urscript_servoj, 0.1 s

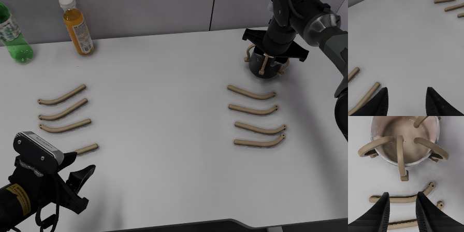R joints 7 122 -100 -9 61 39, 478 -283 128, 25 -8 -96, -49 -87 -5, 26. L joints -41 54 -21 21 11 -19, 214 142 177, 62 -46 -63, -62 -78 -4, 38. Camera 6 -18 714, 49 -4 -87, -7 -100 0
servoj([0.1307, 2.1235, -1.7535, -0.1566, 1.0687, 0.6859]) # right
rq_move(188) # right
servoj([-0.7236, 0.9484, -0.3701, 0.3628, 0.1910, -0.3403]) # left
rq_move(156) # left

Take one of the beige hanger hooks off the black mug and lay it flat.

servoj([0.1303, 2.1299, -1.7575, -0.1558, 1.0704, 0.6842]) # right
rq_move(158) # left
